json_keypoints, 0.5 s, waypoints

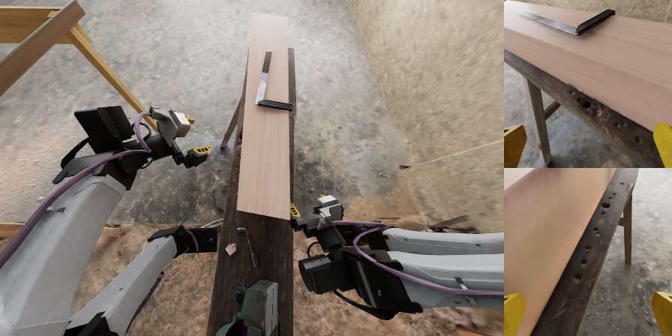R 107 -97 115, 85 17 -49, 22 -97 4, 93. L 303 229 203, 54 -75 -38, -83 -54 -11, 94. Camera 78 91 565, 32 -4 -95, -3 -100 3
{"right": {"points": [5.0, -117.6, 174.4, 94.8, -41.9, 112.7, 119.9, -151.9, 117.6]}, "left": {"points": [238.7, 318.8, 249.1, 255.7, 197.9, 196.5, 351.0, 259.9, 209.3]}}

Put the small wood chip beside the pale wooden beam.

{"right": {"points": [-6.6, -135.9, 196.0, 68.1, -61.0, 119.0, 103.5, -158.8, 129.1]}, "left": {"points": [238.6, 318.7, 249.0, 256.0, 198.0, 196.5, 350.5, 259.6, 209.1]}}
